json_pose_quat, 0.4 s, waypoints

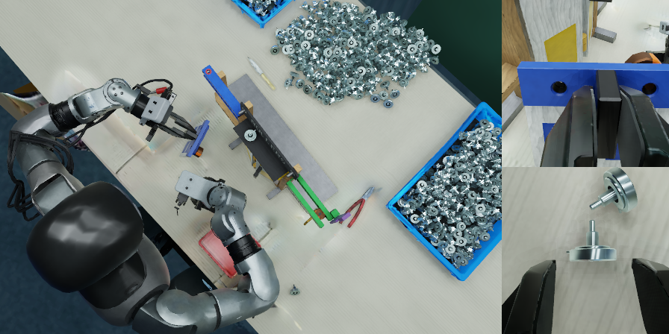R 180 33 26, -21 52 -83, 93 36 -1, 37. L 254 114 149, 31 -87 -37, -94 -34 0, 10. Camera 201 -133 1013, 11 12 -99, 72 -69 0
{"right": {"position": [0.180, 0.033, 0.026], "rotation": [0.244, -0.540, -0.789, -0.163], "gripper": 0.037}, "left": {"position": [0.254, 0.114, 0.149], "rotation": [0.321, 0.676, -0.479, 0.459], "gripper": 0.010}}

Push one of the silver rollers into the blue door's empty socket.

{"right": {"position": [0.177, 0.038, 0.012], "rotation": [0.244, -0.540, -0.788, -0.165], "gripper": 0.038}, "left": {"rotation": [0.321, 0.676, -0.478, 0.459], "gripper": 0.000}}
